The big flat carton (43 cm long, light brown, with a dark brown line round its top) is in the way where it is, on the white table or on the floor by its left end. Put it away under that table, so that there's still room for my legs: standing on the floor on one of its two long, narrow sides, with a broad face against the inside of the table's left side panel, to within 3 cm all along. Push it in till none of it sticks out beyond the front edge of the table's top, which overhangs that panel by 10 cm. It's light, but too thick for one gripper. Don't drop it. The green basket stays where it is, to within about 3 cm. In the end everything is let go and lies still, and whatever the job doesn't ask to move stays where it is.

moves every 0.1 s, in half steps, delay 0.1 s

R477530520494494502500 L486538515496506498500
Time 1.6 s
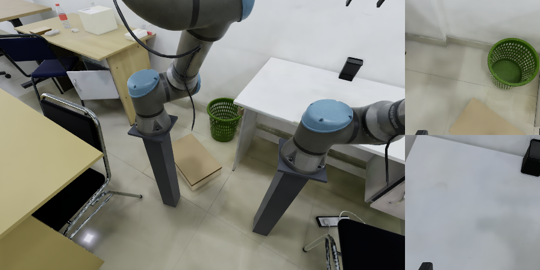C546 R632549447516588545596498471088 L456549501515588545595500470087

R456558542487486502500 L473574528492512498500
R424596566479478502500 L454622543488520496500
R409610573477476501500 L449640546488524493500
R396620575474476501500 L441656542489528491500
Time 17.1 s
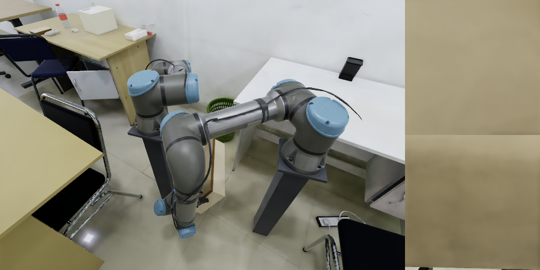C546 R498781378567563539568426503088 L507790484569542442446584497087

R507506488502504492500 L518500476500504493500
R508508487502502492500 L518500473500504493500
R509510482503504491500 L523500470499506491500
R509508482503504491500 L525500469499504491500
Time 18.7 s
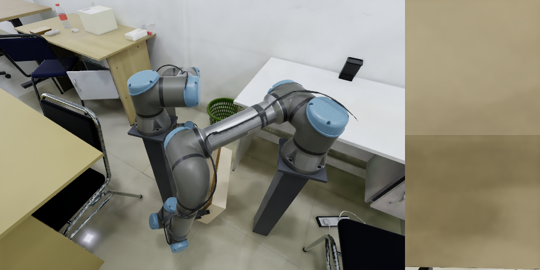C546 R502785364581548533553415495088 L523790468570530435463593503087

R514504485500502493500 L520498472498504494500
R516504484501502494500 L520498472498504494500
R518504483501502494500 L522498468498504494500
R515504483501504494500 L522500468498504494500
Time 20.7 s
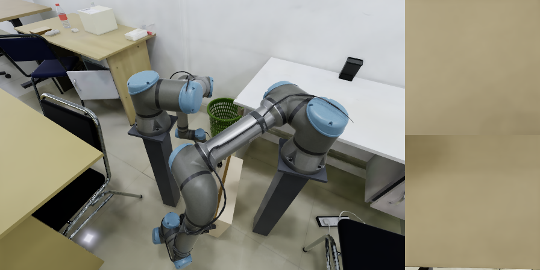C546 R512787345590535525538408492088 L542789447568518429480598505087

R519504485 L522502468498502497500
R518504483501502494500 L520500469499502496500
R519504482501502494500 L519500468498504494500
R518504488501502494500 L517500472
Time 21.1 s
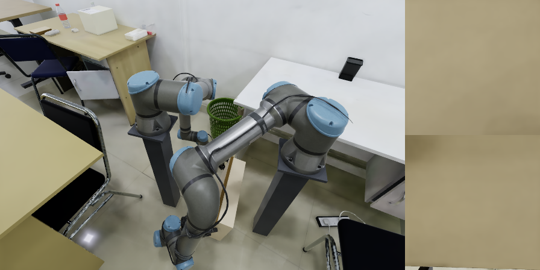C546 R515788341592533523535407493088 L547789443567516428482598505087

R518504488501502494500 L517502472
R518506488501502494500 L519504470498502497500
R520508484501502494500 L519504468
R520508484501500494500 L520506469497504495500
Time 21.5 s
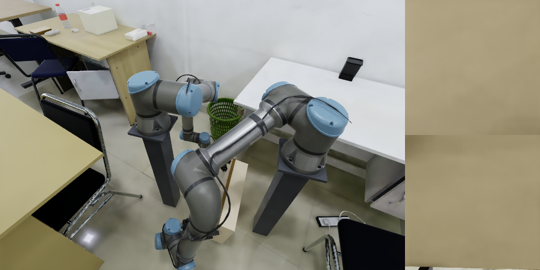C546 R517789338593530522533406492088 L550790439567514427485599505087

R520508484501500494500 L519504470
R519508485501502494500 L519506468499504496500
R517508486 L519504470
R518508488501502494500 L517506472499504496500
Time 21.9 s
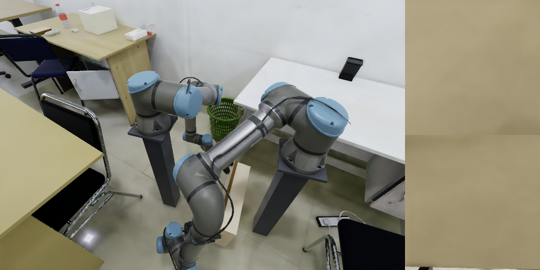C546 R520790334594528521530405492088 L554790434566512426487599504087

R514504495 L509502482
R512508497 L506508484
R511512498 L504512485
R512516497501500497500 L508516483497502499500
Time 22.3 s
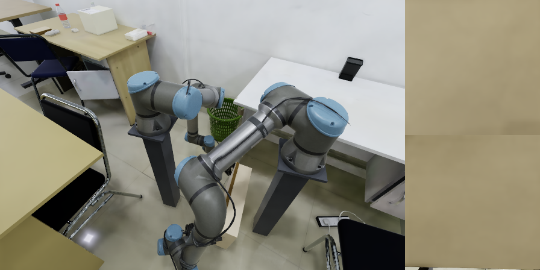C546 R521791331594527520529405492088 L557791432565511425489599505087

R513514498 L506512484
R513514498499500496500 L506512484
R511512498 L504510485499500498500
R510512500 L503510486
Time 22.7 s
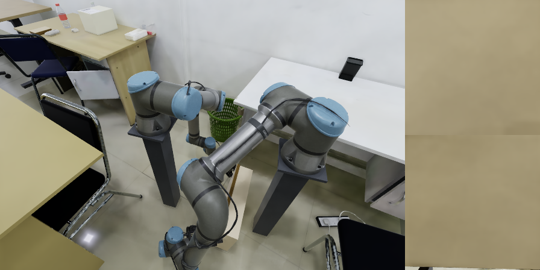C546 R522794330595526519528404492088 L558794430565510425490599504087

R510510500 L503508486
R510510500501500497500 L502508489
R508508502 L501508487
R508508502 L502508489497502499500
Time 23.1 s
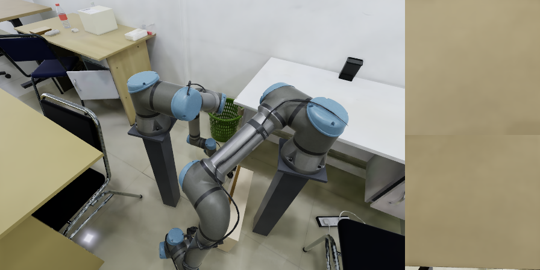C546 R523795329595525519527404493088 L559795429565509425491599504087

R508506502 L502506489
R508506502 L502506489
R507506503 L500504490
R508506504502500499500 L500506490
